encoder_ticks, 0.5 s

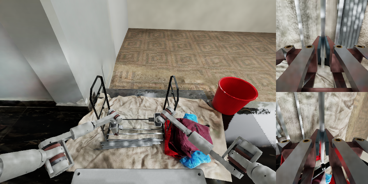R joints 136 -87 -143 -56 13 63 -45, 680 -126 158, 55 -2 -84, 84 1 55, 9. L joints -119 -96 145 -43 -19 63 44, 614 169 60, 8 0 -100, -100 -1 -8, 8. Torso joints 84. Base. Camera 113 1 1029, 71 0 -71, 0 -100 0
3596,1057,426,1416,2194,2760,1538,9,696,957,3703,1562,1835,2767,2549,8,84,0,0,2048

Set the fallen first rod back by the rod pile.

3596,1057,426,1416,2194,2760,1538,6,704,955,3706,1545,1840,2784,2525,0,84,0,0,2048
